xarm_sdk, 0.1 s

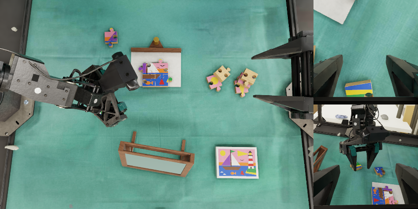R -3 -177 269, -2 100 -5, 99 3 16, 65. L 6 115 49, 16 -34 -92, -88 -47 2, 49. Camera -133 8 664, 19 1 -98, 1 -100 0
right.set_servo_cartesian([-2.6, -176.8, 268.8, 105.6, -80.3, 165.7])
right.set_gripper_position(850)
left.set_servo_cartesian([6.2, 114.8, 48.8, 178.8, -22.4, -61.2])
left.set_gripper_position(651)

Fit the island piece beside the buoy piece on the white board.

right.set_servo_cartesian([-2.5, -176.7, 268.6, 105.8, -80.3, 165.4])
left.set_servo_cartesian([-4.8, 140.1, 46.9, 179.6, -22.3, -58.9])
left.set_gripper_position(654)
